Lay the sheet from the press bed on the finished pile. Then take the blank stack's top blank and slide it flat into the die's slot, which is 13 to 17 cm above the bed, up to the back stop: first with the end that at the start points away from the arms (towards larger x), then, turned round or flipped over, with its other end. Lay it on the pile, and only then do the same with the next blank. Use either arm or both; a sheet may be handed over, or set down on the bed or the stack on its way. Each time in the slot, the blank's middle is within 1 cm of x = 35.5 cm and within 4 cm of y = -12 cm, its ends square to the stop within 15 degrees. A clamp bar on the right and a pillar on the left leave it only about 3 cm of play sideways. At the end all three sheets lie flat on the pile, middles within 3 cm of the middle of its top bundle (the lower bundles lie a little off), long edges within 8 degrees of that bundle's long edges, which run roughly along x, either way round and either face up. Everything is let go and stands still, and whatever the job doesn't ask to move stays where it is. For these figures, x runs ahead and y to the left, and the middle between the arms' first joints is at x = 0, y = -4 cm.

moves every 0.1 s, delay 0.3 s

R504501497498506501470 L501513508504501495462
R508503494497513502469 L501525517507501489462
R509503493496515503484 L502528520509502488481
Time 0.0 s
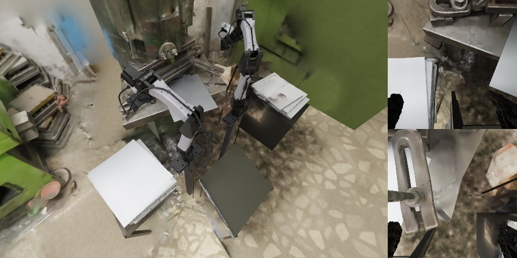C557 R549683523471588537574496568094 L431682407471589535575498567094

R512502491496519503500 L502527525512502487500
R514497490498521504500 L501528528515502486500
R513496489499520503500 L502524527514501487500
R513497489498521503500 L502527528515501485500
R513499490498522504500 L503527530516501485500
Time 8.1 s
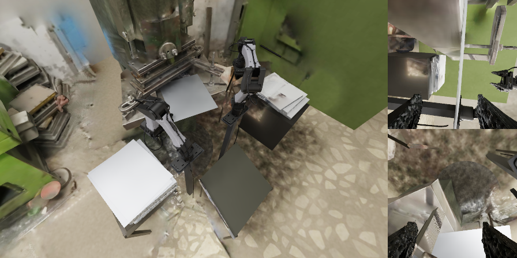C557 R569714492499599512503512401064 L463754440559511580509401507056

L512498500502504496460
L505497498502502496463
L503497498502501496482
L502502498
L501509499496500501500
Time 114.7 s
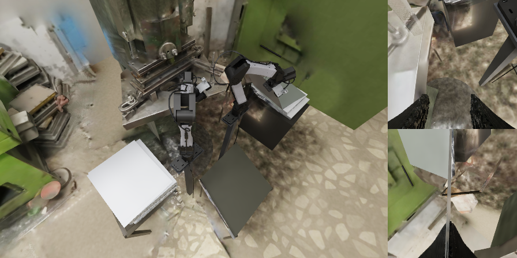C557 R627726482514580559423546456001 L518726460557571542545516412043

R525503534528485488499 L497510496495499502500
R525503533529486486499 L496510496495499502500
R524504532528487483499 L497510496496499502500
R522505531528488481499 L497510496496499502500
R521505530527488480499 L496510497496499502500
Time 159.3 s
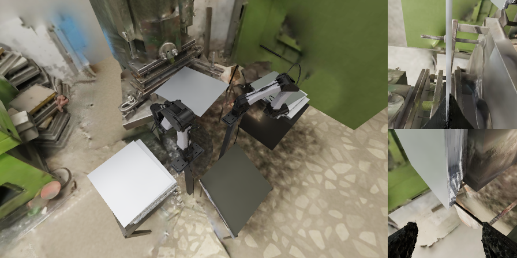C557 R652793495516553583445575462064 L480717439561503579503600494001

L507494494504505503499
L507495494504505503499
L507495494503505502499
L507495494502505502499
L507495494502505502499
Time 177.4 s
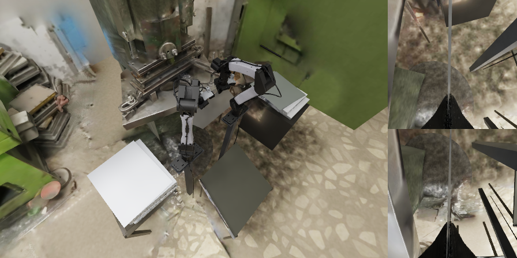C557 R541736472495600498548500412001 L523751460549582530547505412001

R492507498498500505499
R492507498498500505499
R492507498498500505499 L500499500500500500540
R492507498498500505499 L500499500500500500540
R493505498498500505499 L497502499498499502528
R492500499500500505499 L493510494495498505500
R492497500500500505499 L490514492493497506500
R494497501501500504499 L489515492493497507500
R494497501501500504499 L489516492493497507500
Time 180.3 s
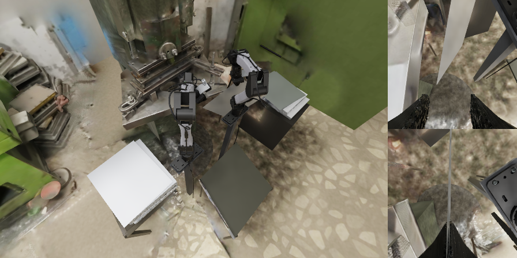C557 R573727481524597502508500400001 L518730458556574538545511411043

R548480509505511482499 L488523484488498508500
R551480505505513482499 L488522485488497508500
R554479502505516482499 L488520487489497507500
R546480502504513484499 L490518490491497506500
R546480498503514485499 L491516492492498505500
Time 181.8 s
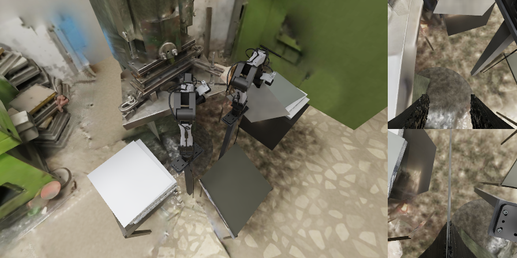C557 R607726475526596487441505420001 L516732456553577534545508411043

R506485495510513504499 L493514494493498504500
R503484494510514505499 L493514494493498504500
R502484494510515506499 L493514494493498504500
R501484496510513505499 L493514494493498504500
R502485499507508502499 L493514493493498504500
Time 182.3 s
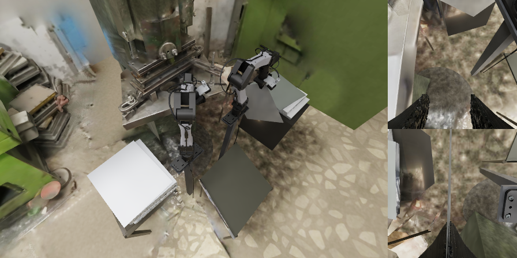C557 R609726473512599495423507436001 L516732456553577534545508411043

R501486501504503500499 L494512494494498504500
R502486502503501498499 L496509495495499503500
R503486502503501498499 L497506497497499502500
R504486501502501497499 L498506497497499501500
R504486501502501497499 L498505497497499501500
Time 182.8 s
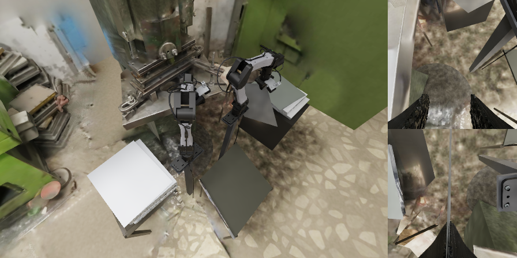C557 R609725471505600501416505446001 L515734455551580532546506411043

R504486501502501497499 L498506497497499501500
R504487501502501497499 L498505497497499501500
R504487501502501497499 L498505497497499501500
R504487501502501497499 L498505497
R504487501502501497499 L498505498
R504487501502501497499 L498505498
R504488501502501497499 L498505498
R502492500 L499504498
R501496499 L499503498
R499498498 L499503498
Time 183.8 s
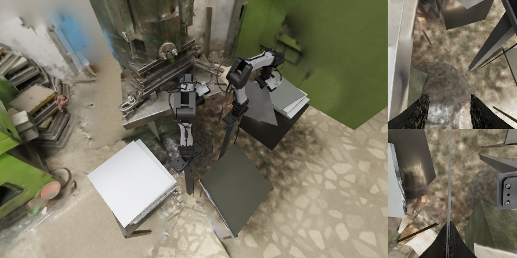C557 R610723471506600502416506447001 L515735454551580531546506411043

R500498498 L499504498
R500498499 L499503498
R500498499 L499503498
R500498499 L499503498
R500498499 L499503498
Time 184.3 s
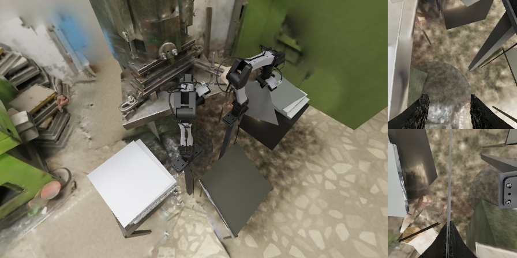C557 R610722471507600502415507447001 L515735454550581531546506411043

R500498500 L499503499
R500498500 L499503499
R500498499 L499503499
R500498499
R500498500
R505496504506500496499 L487495496499494502500
R510495508511499493499 L473488493499489503500
R511495509513499492499 L471486491499488503500
R514496513515496490499 L468478488501486503500
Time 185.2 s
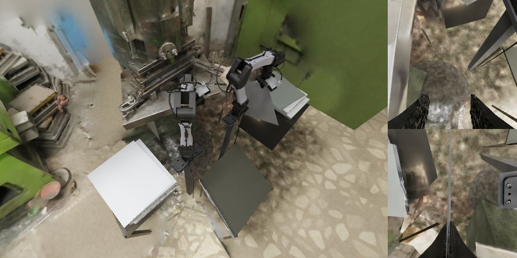C557 R610722471507600502415507447001 L514735454550581530546505411043

R517498517517494489499 L468475485501484503500
R516500517516494490499 L472480484500486503500
R518498520517492489499 L470483481499484503540
R520496523520491488499 L469485478498484503540
R520495523519491488499 L472487480498485502531
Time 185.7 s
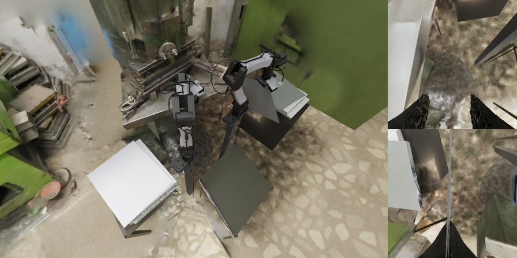C557 R612720472512598514414518451001 L502730453541583538559508420043

R522493525521490487499 L470486478499484502511
R524491527522489486499 L469486476498483503506
R523491527521489486499 L474488478499485503500
R524489529523488485499 L473487477499484503500
R525488530525486485499 L471486476499483503500
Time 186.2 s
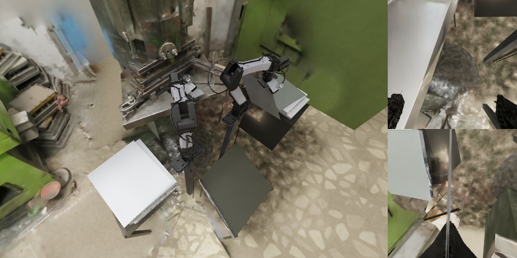C557 R615720474516594529417529453001 L489723449530584545572511432093

R523487529523487485499 L473488478499484502500
R524488531525485485499 L472485477500483503500
R525490533526484486499 L471482477501482504500
R523492531525485488499 L474482480502484504500
R525496534526483490499 L484486486502489503500
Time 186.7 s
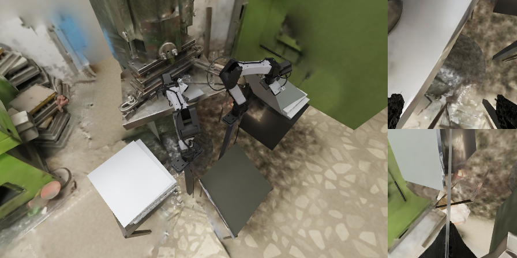C557 R620721477519588544420540455001 L477718443517586549584514447093

R527498537528481491499 L494490493502494502500
R529503538529481493499 L499492497502497501500
R528505538529481494499 L499491498503497501500
R526505537528482492499 L499491499503497501500
R525504537528483491499 L499491499503497501500
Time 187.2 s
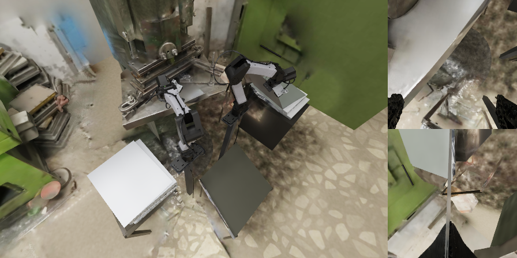C557 R627726482514579559423547456001 L469716438508587549590516458093

R525503535529485488499 L499491499503497501500
R526502534529486485499 L499491499503498501500
R525501533529487482499 L499490499503498501500
R524502532529487480499 L499490500503498501500
R522503532527488479499 L499490500504498501500
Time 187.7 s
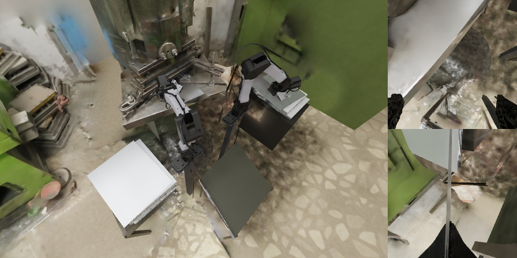C557 R637737489505571570427550455001 L469716437508587549590515459093

R522502532527488477499 L499490500504498501500
R522500532525489478499 L499491500503498501500
R523498532524489478499 L499491500503498501500
R522495534522488480499 L499491500503498501500
R521493535521487481499 L499491500504498501500
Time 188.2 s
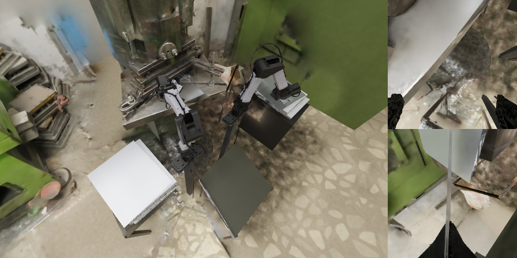C557 R648750493512561578436565459001 L469716437508587549590515459093

R523489536520487482499 L499491500504498501500
R528484538519487481499 L499491500504498501500
R530482537518488483499 L499492501503498501500
R528483536516488485499 L499492501503498501500
R526484534515489486499 L499494501503499501500
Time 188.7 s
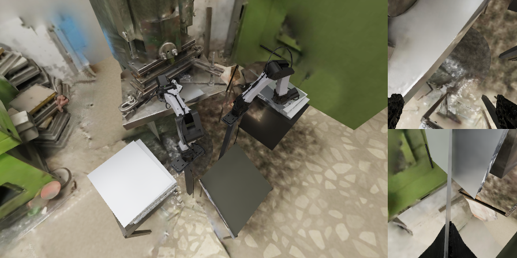C557 R658762499517555582442573463001 L469716437507587549590515459093

R523486532514489488499 L499494501503499501500
R520491529511491490499 L499494501502499501500
R519497527509492492499 L499494501
R516503523507494494499 L499495501
R514508520505496495499 L499495501
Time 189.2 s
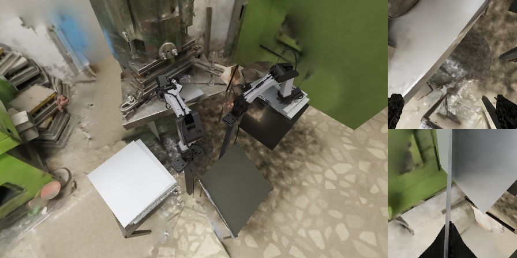C557 R672767506520550584447578466001 L469715437507586550590516460093

R506506516505496496499 L499496501
R504510513504497497499 L499496501
R503513512503498498499 L499496501
R504515511 L499496501
R501515510502499500499 L499496501
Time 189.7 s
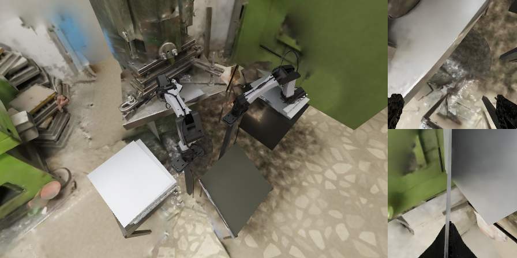C557 R680769511521548585451580467001 L469715437507586550590516460093

R499515509 L499496501
R498516508 L500496501
R499517508501500500499 L500496501
R499518508 L500497501
R498519507
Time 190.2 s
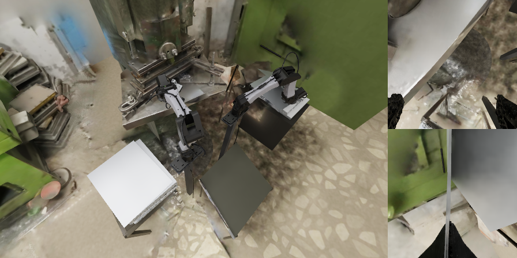C557 R684771513522546586453582468001 L469715437506586550591516461093

R498518507
R495517505
R493516504
R492516504
R492516504
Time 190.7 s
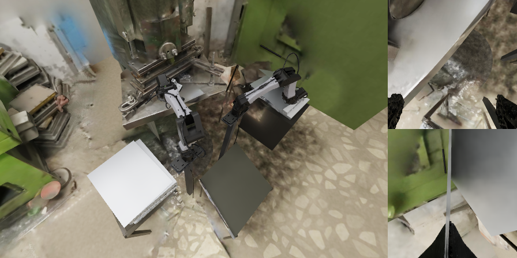C557 R686772515522545586454583468001 L469714437506586551591517461093

R492516503
R492516503
R492516503
R492516504
R492516504
R492515503
R492514502
R492514502499500503499
R492513502499500503499
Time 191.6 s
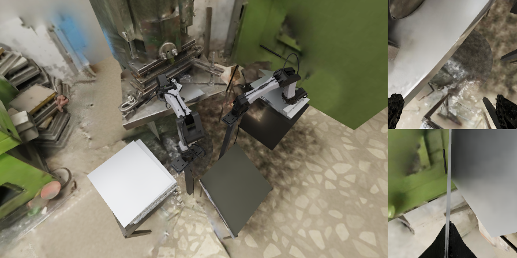C557 R687773515522545587455584469001 L469714437506586551591517461093

R492512501499500503499
R492512501499500503499
R492512501499500503499
R492513501499500503499
R492512501499500503499
R492512501499500503499
R492511501499500504499
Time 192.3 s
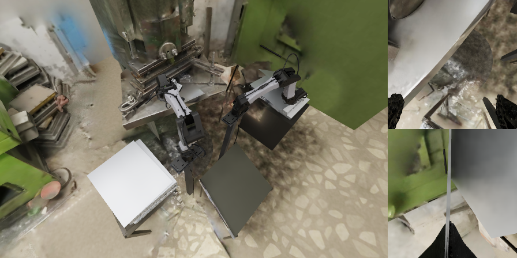C557 R687773515523544587455584469001 L469714437506586551591517461093

R492511500499500504499
R492511500498500504499
R492511500498500504499
R492511501499500504499
R492511500499500504499
R492511500498500504499
R492511500498500504499
R492511500498500504499
R487524497502500499499
R481537493505500494499
R481535493505500494499
R481533491503500497514
R484529490502500500509
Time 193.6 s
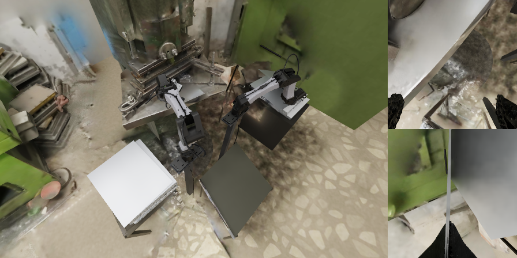C557 R686775516524542587458586470001 L469714437506586551591517461093

R485531490500500502519
R491522492500500499512
R498512496498499498521
R502509498497498500514
R505510498495498502517
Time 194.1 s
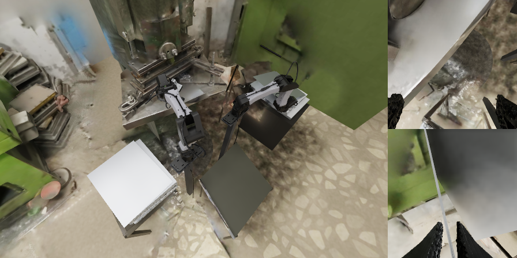C557 R678792513523542588453584472020 L469714437506586551591517461093

R506512498494498504511
R504513498493498504509
R502513497494498505500
R494508493496498502500
R486503489498497500500
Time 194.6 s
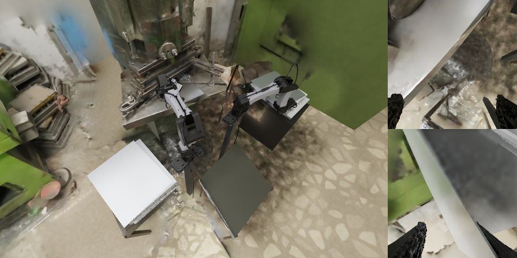C557 R678799512520549585446578468048 L469714437506586551591517461093

R480499486499497497500
R475496483500497496500
R470493479500497498500
R470490477500497497500
R479477478502497493540
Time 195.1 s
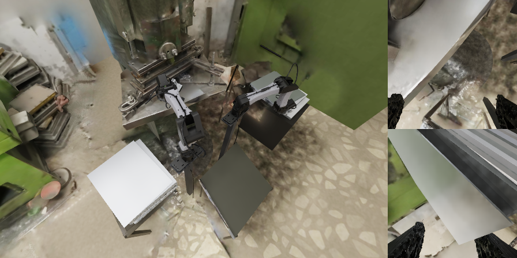C557 R675803510517554583442573464051 L469714437506586551591517461093

R485467481503497489540
R496466488504496487523
R496467490504496487500
R495470490504496488500
R492472490503496490500
